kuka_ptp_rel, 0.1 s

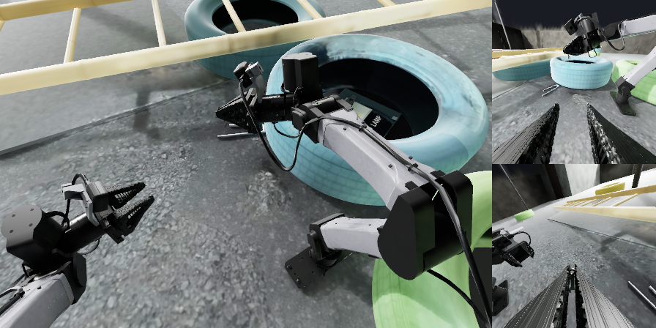R joints -8 63 52 -15 -56 -5, 322 -164 291, 62 74 -25, 69 -67 -27, 9. L joints -8 77 27 48 73 1, 259 58 225, 14 -99 0, -99 -14 1, 42. Camera -91 25 709, 51 -31 -80, -52 -85 0

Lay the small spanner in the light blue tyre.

R: PTP_REL {A1 -3.47, A2 2.39, A3 5.22, A4 -5.85, A5 4.40, A6 -0.20}
R: GRIP(0.0)
L: GRIP(42.3)
